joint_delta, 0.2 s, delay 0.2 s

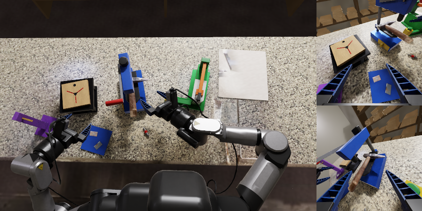R joints -77 -58 74 -123 -9 34 18, 458 83 157, 62 73 -29, 56 -67 -49, 102. L joints 18 51 56 -123 -87 -78 -65, 340 408 151, 74 -32 -58, -40 -91 -1, 102. Camera 147 1 1083, 28 5 -96, 2 -100 -4

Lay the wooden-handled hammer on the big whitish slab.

R297708578601347724406500
